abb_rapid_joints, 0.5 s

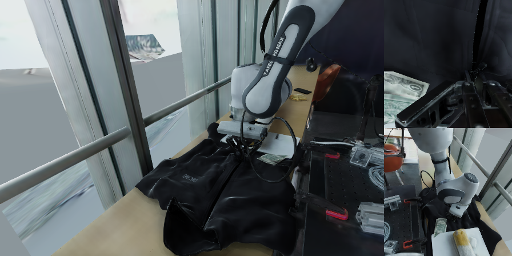R joints 1 38 -2 -122 3 160 81, 551 -17 -19, -1 0 -100, 100 8 -1, 12. Camera 345 571 404, 54 -73 -42, -82 -56 -8
MoveAbsJ [0.8,38.1,-2.0,-121.7,3.4,159.9,81.3], vmax, fine, tool0;
g_MoveTo 11.7;

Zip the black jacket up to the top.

MoveAbsJ [4.8,37.4,-2.3,-122.7,4.0,160.5,85.1], vmax, fine, tool0;
g_MoveTo 0.0;
